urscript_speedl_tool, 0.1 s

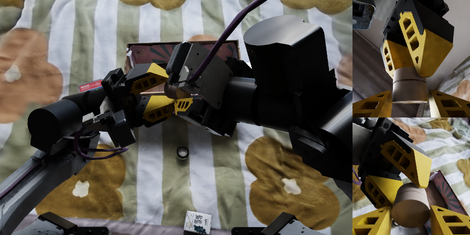R 22 424 216, -68 60 43, 37 -23 90, 32. L -5 442 227, 93 -38 4, 33 75 -57, 32. Camera 865, 1 93 38, 100 -1 0

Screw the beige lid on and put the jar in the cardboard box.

speedl(in_tool([-0.002, -0.003, 0.000, -0.05, 0.01, 1.31]), a=5) # right
rq_move(194) # right
speedl(in_tool([-0.003, 0.003, 0.003, 0.00, 0.03, 0.00]), a=5) # left
rq_move(255) # left
